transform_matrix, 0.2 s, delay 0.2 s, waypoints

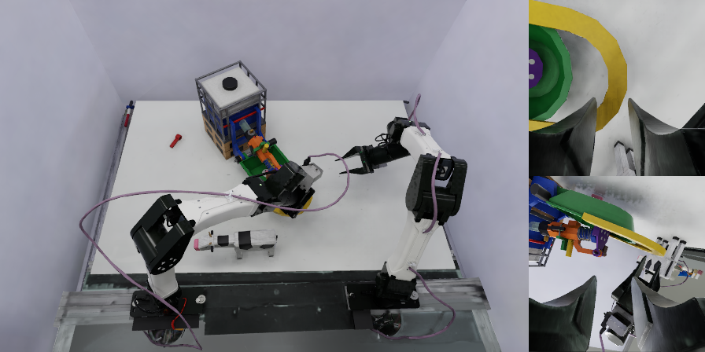R 373 -219 139, 7 76 -64, -89 -24 -39, 36. L 254 -68 112, 38 -55 -74, -76 -64 9, 33. Camera -169 60 981, 52 -3 -86, -3 -100 2
right matrix: 0.451 -0.890 0.074 0.373 -0.598 -0.239 0.765 -0.219 -0.662 -0.389 -0.640 0.139; gripper: 0.036
left matrix: 0.526 -0.761 0.379 0.254 -0.529 -0.642 -0.554 -0.068 0.666 0.091 -0.741 0.112; gripper: 0.033

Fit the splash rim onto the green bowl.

right matrix: 0.453 -0.888 0.074 0.373 -0.599 -0.242 0.763 -0.219 -0.660 -0.390 -0.642 0.140; gripper: 0.037
left matrix: 0.522 -0.769 0.369 0.255 -0.531 -0.632 -0.565 -0.070 0.667 0.099 -0.738 0.112; gripper: 0.032
